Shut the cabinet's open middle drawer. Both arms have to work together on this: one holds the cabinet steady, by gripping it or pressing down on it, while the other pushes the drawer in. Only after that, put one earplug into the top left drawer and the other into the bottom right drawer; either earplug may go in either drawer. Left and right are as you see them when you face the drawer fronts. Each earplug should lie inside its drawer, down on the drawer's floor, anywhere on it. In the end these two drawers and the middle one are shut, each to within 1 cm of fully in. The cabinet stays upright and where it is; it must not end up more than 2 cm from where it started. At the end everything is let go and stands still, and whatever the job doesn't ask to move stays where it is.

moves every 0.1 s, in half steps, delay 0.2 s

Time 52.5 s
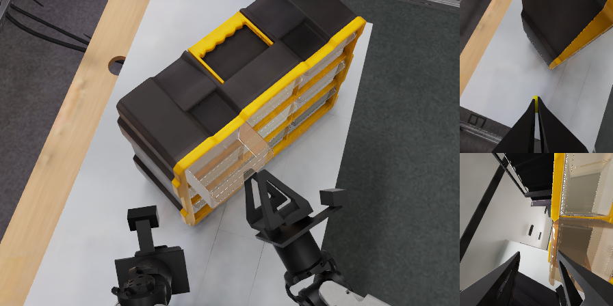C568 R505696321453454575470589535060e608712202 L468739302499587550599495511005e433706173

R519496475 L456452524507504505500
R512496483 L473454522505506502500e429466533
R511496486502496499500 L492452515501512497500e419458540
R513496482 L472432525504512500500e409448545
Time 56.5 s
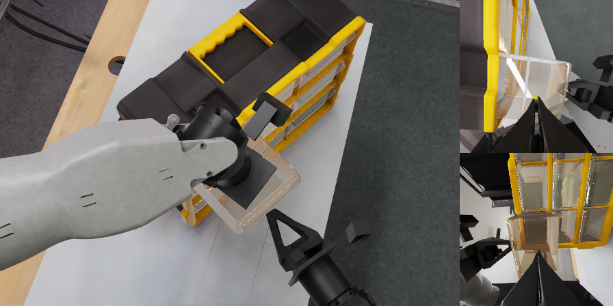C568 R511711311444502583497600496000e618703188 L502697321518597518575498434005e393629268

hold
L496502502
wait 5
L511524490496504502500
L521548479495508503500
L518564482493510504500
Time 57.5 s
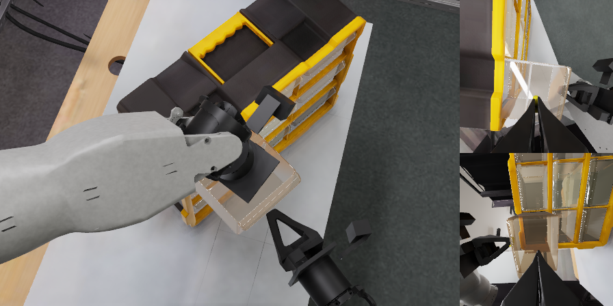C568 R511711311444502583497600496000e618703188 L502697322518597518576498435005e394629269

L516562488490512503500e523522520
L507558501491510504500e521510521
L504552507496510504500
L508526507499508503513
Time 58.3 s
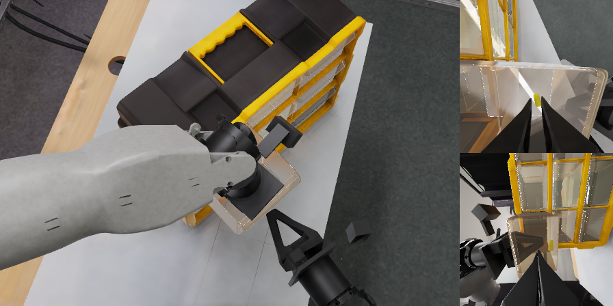C568 R511711311444502583497600496000e618703188 L505715319517598509570495429016e399633273

L503496501
L500462500504496498500
L497428499509490496500
L497408499513486494500
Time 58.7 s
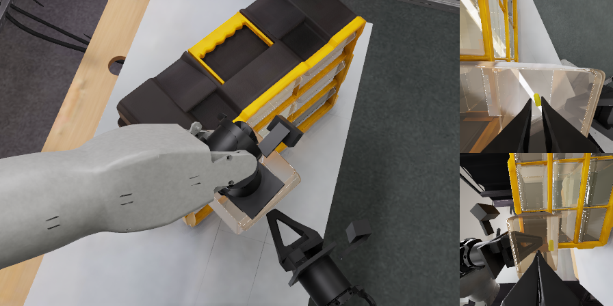C568 R511711311444502583497600496000e618703188 L504714319516598509570495429016e398631273

L491404504513484494500e471458477
L492444502507492496500e482478482
L494482501
L496508496
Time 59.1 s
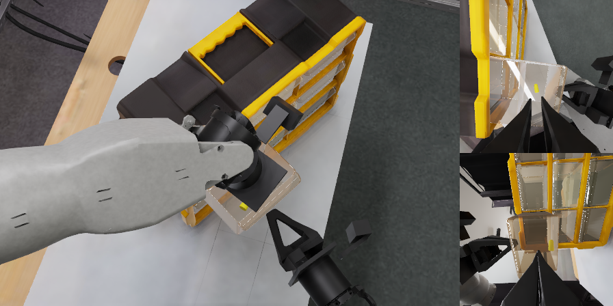C568 R511711311444502583497600496000e618703188 L505695320519596519576498435016e395625271

L500508496
hold
hold
hold
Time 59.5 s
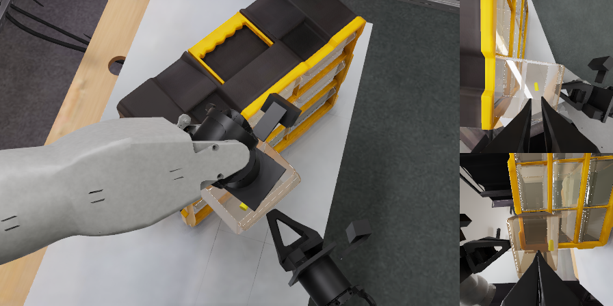C568 R511711311444502583497600496000e618704189 L504696319519597518576497435016e394624270

R483500520 L495472507507498492518
R468500538 L489442514514498484518
R470494539 L485448514513498487510
R467486545 L467468528512498492518
R460490549 L463478538511498490517
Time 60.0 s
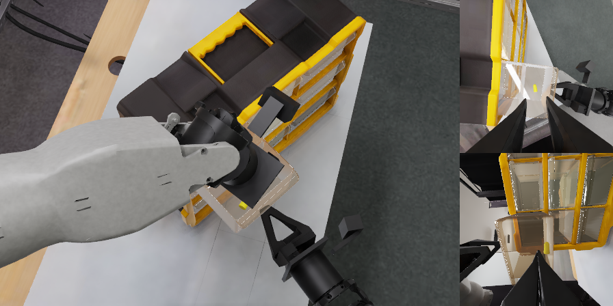C568 R507713316444504583498600494000e614707192 L503689321526593524576496435032e391624266

R451496555 L456478546512498488510
R454492556 L450478547511496490500
R470490539 L463488529506496495500
R478490531e464514518 L476488523504498494500
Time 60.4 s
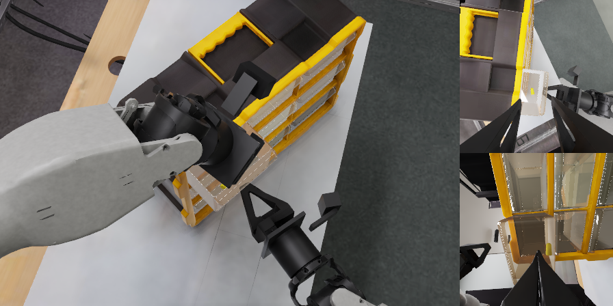C568 R500713325444503583497600494000e605712199 L496684329533589532575496434049e386624259

R478494529e464512518 L482488522505500493500
R477494525 L480488523506500495500
R481496525 L478490522504498496500
R486494521 L482492518503498496500
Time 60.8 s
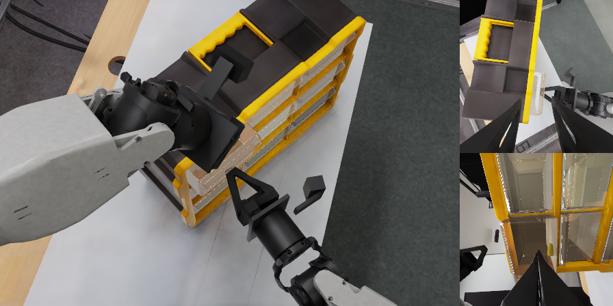C568 R495713330445503583496600494000e599714204 L493682333537586534575495434049e383625254

R487494515 L491494509
R488494512 L496496504
R489494514 L499496503
R487496515 L499496503
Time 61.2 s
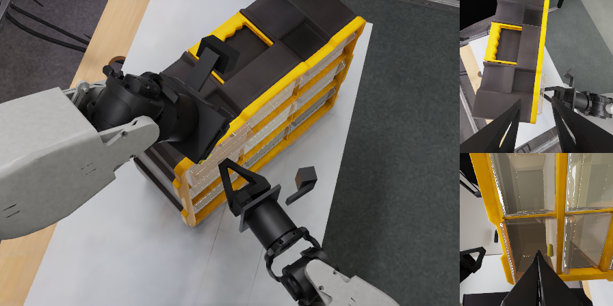C568 R493712333445503583497600494000e596715207 L491681335538586536575494434049e382624253

R488496512
R493494508
R497496504
R499496503
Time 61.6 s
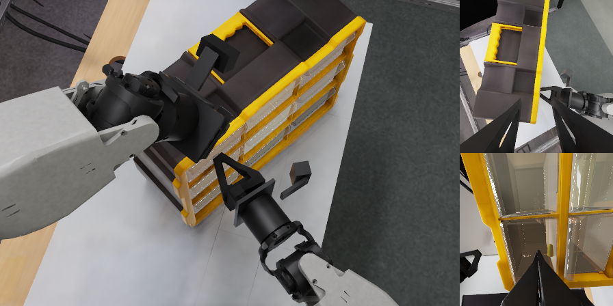C568 R491712335445503583497600494000e595716208 L491681335538585536575494434049e382624253

R498496501
R498496501
R499496503
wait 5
R520500477
R540500454
R540502451
R541512453
R539506461
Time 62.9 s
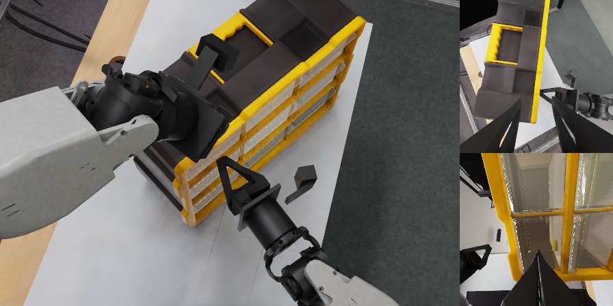C568 R495710329444501583495600496000e598714204 L491681335538585536575494434049e382624253

R537494466
R529498472
R522498478499500498540
R520498481499500498540e512488474
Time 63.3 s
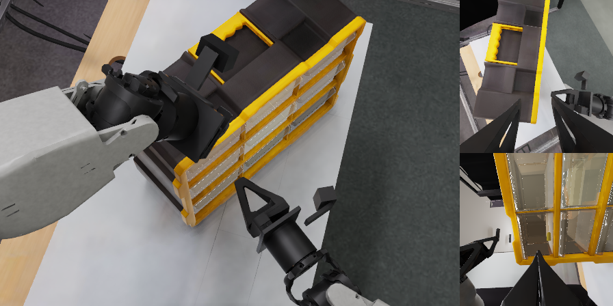C568 R501710323444502583496600496000e605711197 L491681335538585536575494434049e382624253

R519494484500500500540e508490476
R515496486500502500519
R511496486500500500506
R512496488
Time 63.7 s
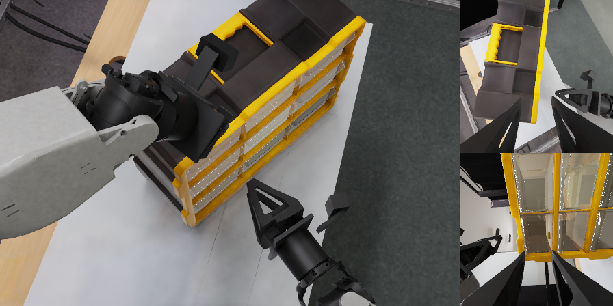C568 R505710320444502583497600496048e608709194 L491681335538585536575494434049e382624253

R512496488
R510496488
R507500492
R505500497
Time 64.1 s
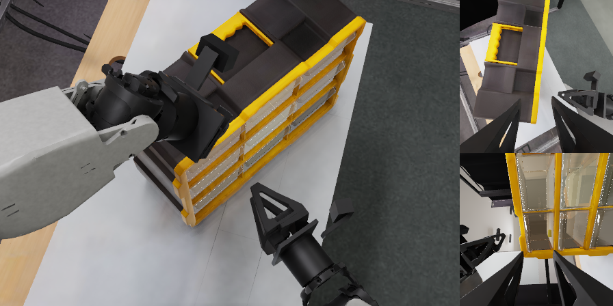C568 R506708318444502583497600496048e609708192 L491681335538585536575494434049e382624253

R504502498
R504502498
R504500498
R504502498
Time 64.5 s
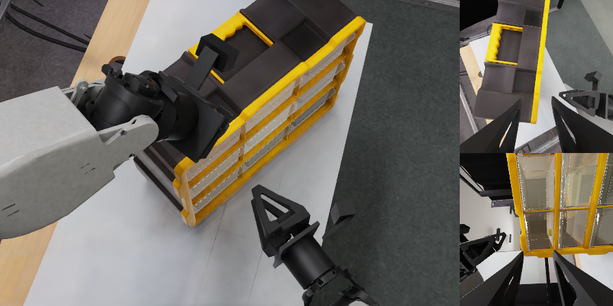C568 R506708318444502583497600496048e609708191 L491681335538585536575494434049e382624253

hold
hold
hold
hold
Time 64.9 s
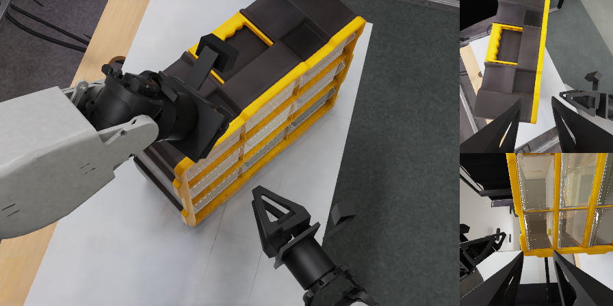C568 R506709318444502583497600496048e610708191 L491681335538585536575494434049e382624253

hold
hold
hold
hold
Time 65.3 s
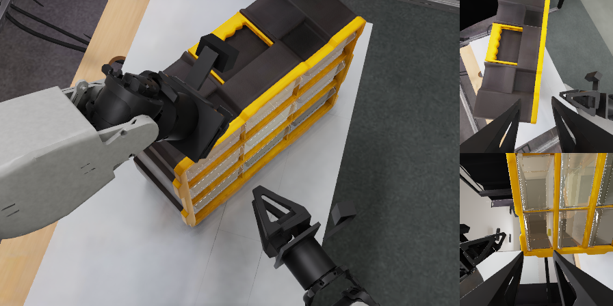C568 R506709318444502583497600496048e610708191 L491681335538585536575494434049e382624253

done
